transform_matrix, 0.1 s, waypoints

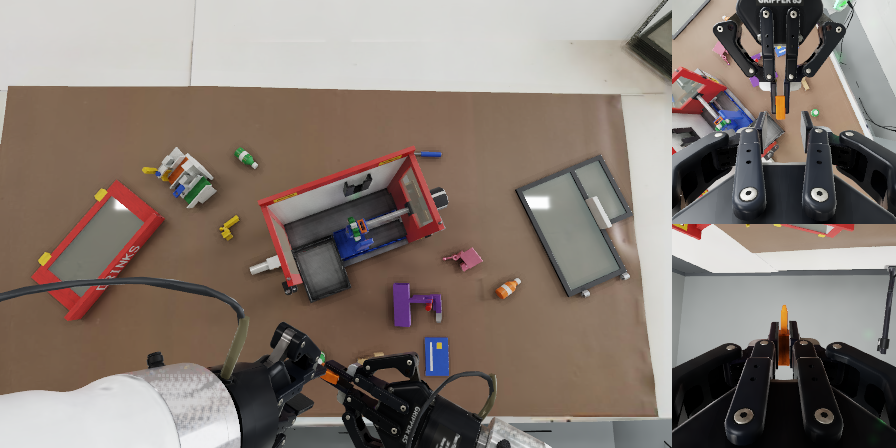R 338 13 429, 39 83 -40, -92 38 -11, 11. L 340 42 482, -7 -40 -91, -92 39 -10, 34. Camera 451 20 890, 14 -2 -99, 0 -100 2
right matrix: -0.061 -0.917 0.393 0.338 -0.409 0.382 0.828 0.013 -0.910 -0.110 -0.399 0.429; gripper: 0.011
left matrix: -0.390 -0.918 -0.073 0.340 -0.830 0.385 -0.403 0.042 0.397 -0.097 -0.913 0.482; gripper: 0.034

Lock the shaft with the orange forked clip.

right matrix: -0.068 -0.916 0.395 0.338 -0.402 0.388 0.829 0.013 -0.913 -0.102 -0.395 0.429; gripper: 0.000
left matrix: -0.385 -0.921 -0.067 0.341 -0.824 0.375 -0.425 0.035 0.416 -0.109 -0.903 0.467
